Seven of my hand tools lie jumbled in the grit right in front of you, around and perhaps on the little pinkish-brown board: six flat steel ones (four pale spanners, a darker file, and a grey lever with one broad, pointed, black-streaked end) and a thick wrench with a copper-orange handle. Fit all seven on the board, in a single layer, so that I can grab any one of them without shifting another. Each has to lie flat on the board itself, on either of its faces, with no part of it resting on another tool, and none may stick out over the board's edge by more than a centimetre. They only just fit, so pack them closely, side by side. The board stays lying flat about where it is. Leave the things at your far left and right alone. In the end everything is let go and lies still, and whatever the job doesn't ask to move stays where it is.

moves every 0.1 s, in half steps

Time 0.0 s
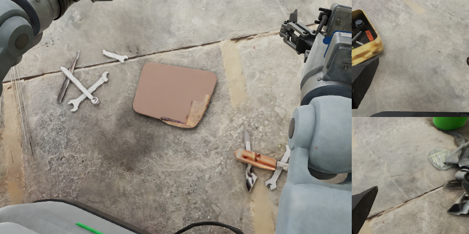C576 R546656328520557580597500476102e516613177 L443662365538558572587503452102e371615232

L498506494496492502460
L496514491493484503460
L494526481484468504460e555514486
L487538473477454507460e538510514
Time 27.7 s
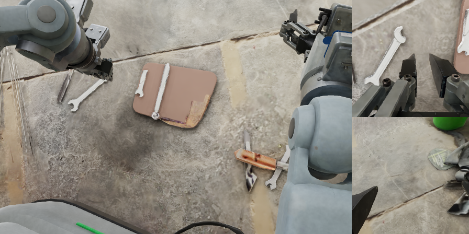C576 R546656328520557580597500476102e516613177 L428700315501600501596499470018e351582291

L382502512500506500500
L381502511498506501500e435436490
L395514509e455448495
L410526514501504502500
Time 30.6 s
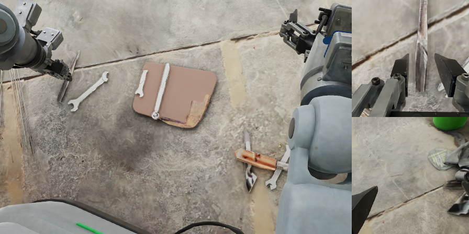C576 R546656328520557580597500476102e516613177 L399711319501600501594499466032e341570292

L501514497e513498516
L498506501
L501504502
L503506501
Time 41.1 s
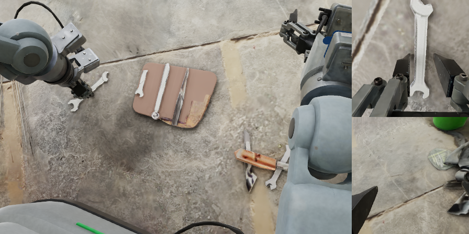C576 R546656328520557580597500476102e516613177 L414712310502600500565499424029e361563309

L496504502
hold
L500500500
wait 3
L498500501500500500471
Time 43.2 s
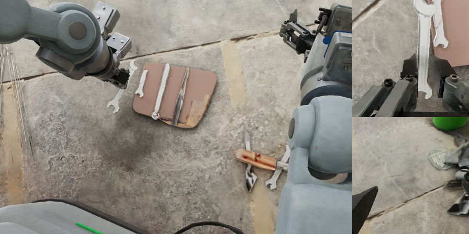C576 R546656328520557580597500476102e516613177 L443701309500600501591500459016e372567312

L592514503502462499490
L559518501500474500490
L536518502500484500490e524534486
L511512506501492502490e506522489
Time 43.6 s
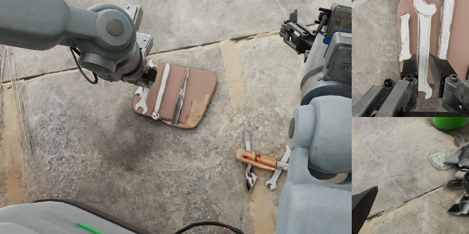C576 R546656328520557580597500476102e516613177 L454704309500600501597500475016e381574311

L505504502
hold
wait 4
L498510501
L498516501
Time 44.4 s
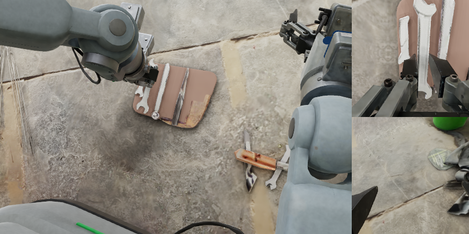C576 R546656328520557580597500476102e516613177 L454705310500600501597501476016e381576310

L499518498
L497516497
L497514497
L499514498
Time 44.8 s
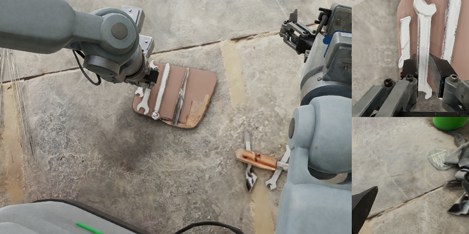C576 R546656328520557580597500476102e516613177 L454708310500600501597501476016e382577310

L501516497
L499512498
L497506497
hold
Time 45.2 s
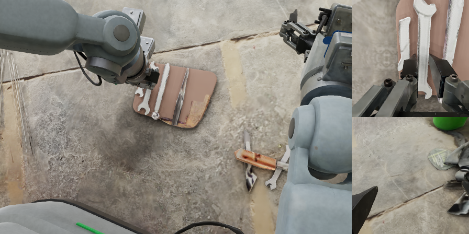C576 R546656328520557580597500476102e517613177 L453709310500600501597501476016e383578309

hold
hold
R496508491496494502460 L501502497500500500514
R490514480490486502460 L501500497500500500507
R482532458479472502460 L502494499
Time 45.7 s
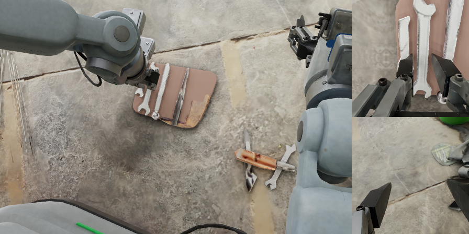C576 R544659325512561578599500485066e523610176 L454709310500600501597500475023e383578309

R474542442473460503472e614446476 L500488500
R476548432469456498484e638426484 L498474501
R474554428465452495493 L499464503
R467558427465450493500 L494458511502500499500
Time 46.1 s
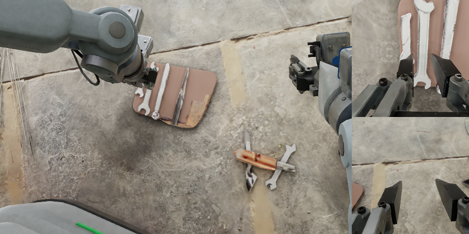C576 R537669311488578562598500518044e548595175 L453704310500600501597501475022e380575310

R474558426465452489500 L485458517506500498500
R471558425466452486500 L462444533509498496500
R473556425467450483500 L448430541514500496500
R473556425468450481500 L435416553516500496500e407450489
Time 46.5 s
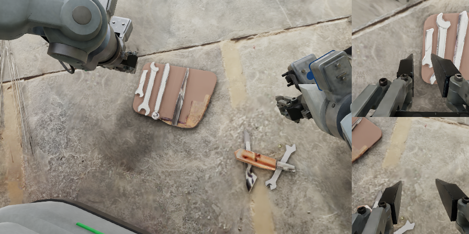C576 R530681295479591535586500552044e568577188 L444693318501600509597501476022e368567311

R477556425472450479500 L438410548515500494500e402450478
R475556424473450477500 L437404552517500495500
R474556426474450474500e525426637 L441402551517502495500
R476554426477448471500e507422662 L449416543513500495500
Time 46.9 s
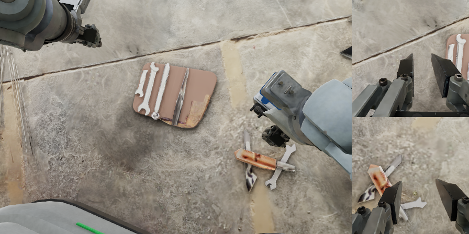C576 R523692280487598511563500578044e574564212 L429674328504598521597501476022e349556306

R482554421480446467500 L455428538511500495500
R488546429482452468500 L474450526509502496500
R488534440487462475500e440456653 L485468517506500498500e472490479
R498524464492474482500 L496484506e486500488
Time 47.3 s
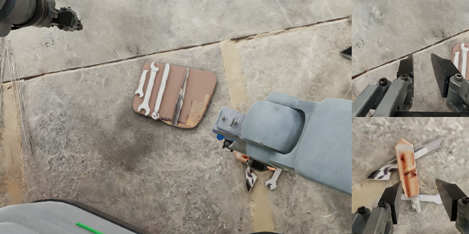C576 R518701267504600499537499593044e567554242 L424666333506596526597500475022e341550301

R502518473495482489500 L499494503
R502510488498492494500
R500504494e488494518
hold
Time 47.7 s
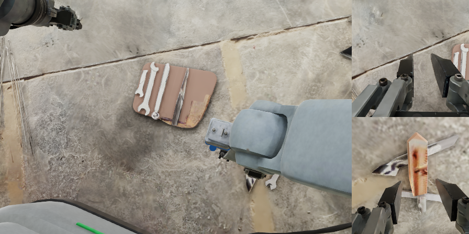C576 R518702264508600497531500595044e563554248 L424665333506596526597500475022e341550301

R504500505
hold
hold
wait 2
R500506500
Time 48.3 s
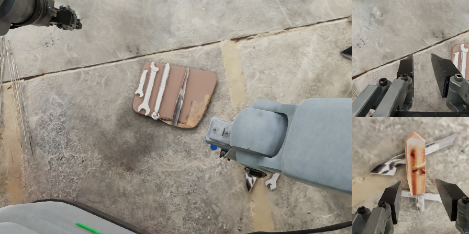C576 R519703265508600498531500595044e563553249 L424665333506596526597500475022e341550301

R497512499
R497512497
R496512495e477490533
R497514497e470486543
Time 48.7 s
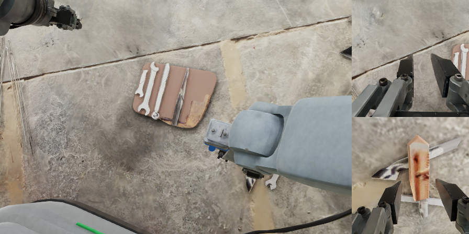C576 R517705264507600498532500595044e560554252 L424665333506596526597500475022e341550301

R505510502
R506512500
R502514499e477496527
R498514496e469492535
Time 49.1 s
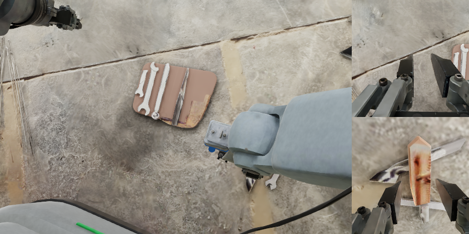C576 R517708264507600497532500595044e556553257 L424665333506596526597500475022e341550301

R505512502
R507514501
R502514499e477498523
R498508496e479494522
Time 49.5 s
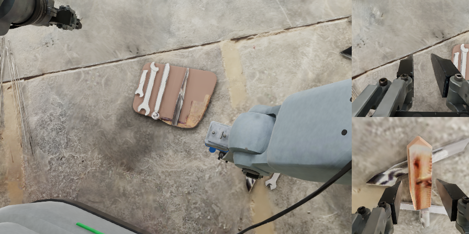C576 R518710264507600497532500595044e552553260 L424665333506596526597500475022e341550301

R503500503
R504500500
hold
hold
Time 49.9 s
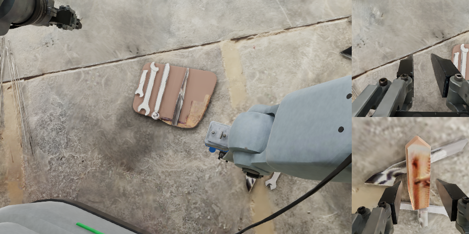C576 R518710265508600498531500595044e551552262 L424665333506596526597500476022e341550301

R502500499500500500460
R502500499500500500460
R502500499500500500469
R500500500500500500473
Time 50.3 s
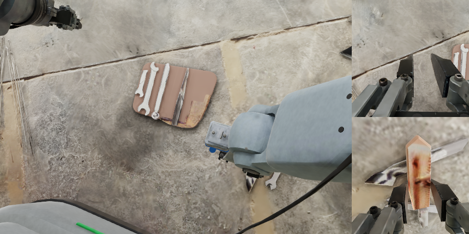C576 R518710264508600498531500595029e552552262 L424665333506596526597500476022e341550301

R500500500500500500473
R500500500500500500473
R500476500
R500452500
R488448512500508500490
R475456517501516502490e487460521
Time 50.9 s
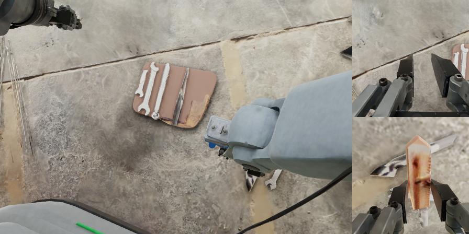C576 R517702265508600497536500593029e553547261 L424665333506596526597500476022e341550301

R448476541503536501490e474486526
R436490559502550499490
R420500572503558501490
R417500576501562502490e466536518
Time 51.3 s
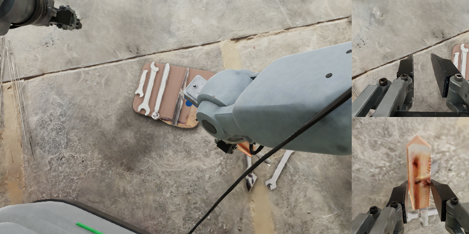C576 R505700276507600494569500572029e549550264 L424665333506596526597500476022e341550301

R412500580501562502490e454532526
R418500584504562500490
R420502579503564501490
R417502576501564502490
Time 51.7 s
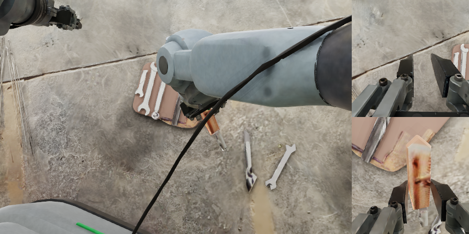C576 R488700291503600491595499532029e540558268 L424665333506596526597500476022e341550301

R416500580503564501490
R418500580502564499490
R429502569502556499490
R438504560503546501490e462562488
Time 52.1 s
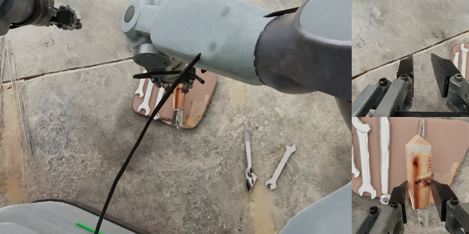C576 R473700305501600492599498489029e530567270 L424665333506596526597500476022e341550301

R462510538501532502490e477564477
R470516521499522503490
R483510511500510500490
R490502506e495514493
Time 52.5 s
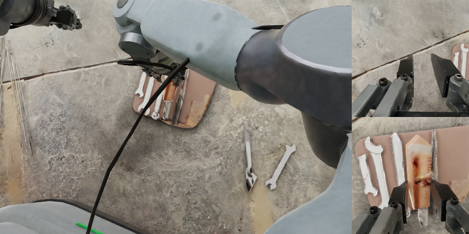C576 R469703309499600492597499476029e527574267 L424665333506596526597500476022e341550301

R496498500e501510493
R495498498
R494498500
R494498500
R494498500
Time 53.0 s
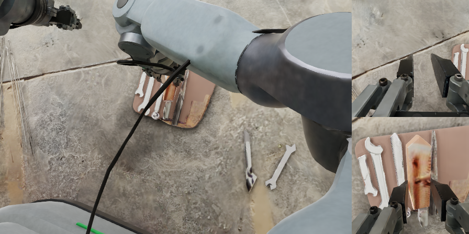C576 R469703309499600492597499476029e527575267 L424665333506596526597500476022e341550301

R496498500
hold
hold
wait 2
R500510500
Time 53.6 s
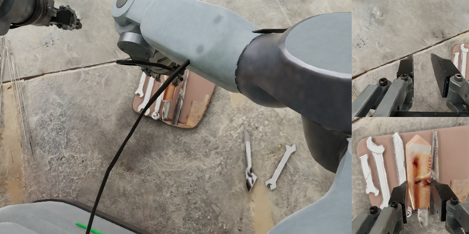C576 R468703309499600492597499476029e527576266 L424665333506596526597500476022e341550301

R500518500
R504520498
R506518498e499526481
R506514500e500528480
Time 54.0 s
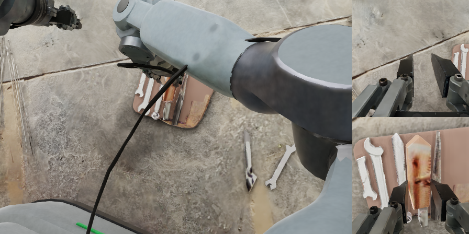C576 R468706309499600492597499477029e525579265 L424665333506596526597500476022e341550301

R501514497
R505514502
R505512502
R502506499
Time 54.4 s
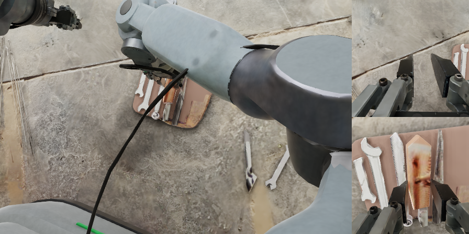C576 R468708309499600492597499476029e524581264 L424665333506596526597500476022e341550301

R504504498
R504504498
R504504498
R504504498
R504502498
R504502498
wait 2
R502502499500500500514
R502502499500500500512
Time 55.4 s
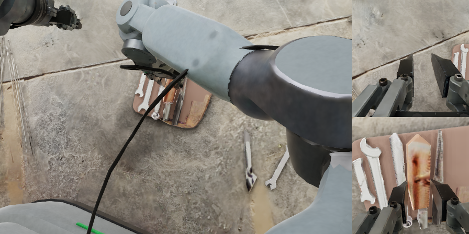C576 R468708309499600492597499476033e524581264 L424665333506596526597500476022e341550301

R502500499500500500510
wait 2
R499498503
hold
R499490503
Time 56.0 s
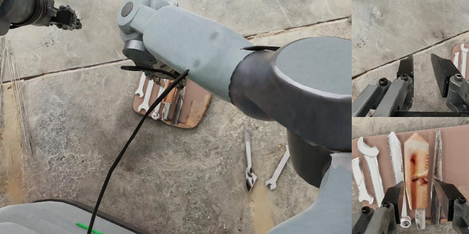C576 R468708309499600492597499476039e525581264 L424665333506596526597500476022e341550301

R498482501
R498468501
R497460499
R507464491500498500500
